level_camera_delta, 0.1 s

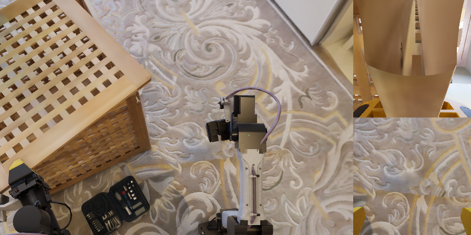R 164 983 409, -11 88 46, 98 0 22, 94. L -389 804 229, -51 1 86, -1 -100 1, 15. Camera 1293, 0 91 41, 100 0 0

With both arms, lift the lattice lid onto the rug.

L511493483501501501485
